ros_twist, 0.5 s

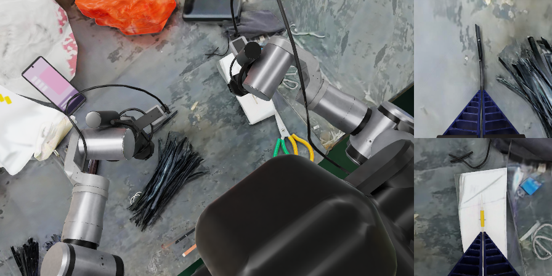R 353 -274 53, 26 -4 -97, -18 -98 0, 4. L 409 25 17, 6 -35 -94, -100 0 -6, 5. Camera 145 20 1173, 14 -10 -99, -60 -80 0

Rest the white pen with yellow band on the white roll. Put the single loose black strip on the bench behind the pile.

right_twist: {linear: {x: 0.000, y: 0.000, z: -0.002}, angular: {x: 0.00, y: -0.01, z: -0.01}}
right_gripper: {position: 0.020}
left_twist: {linear: {x: 0.001, y: -0.001, z: -0.002}, angular: {x: 0.00, y: -0.01, z: 0.01}}
left_gripper: {position: 0.017}
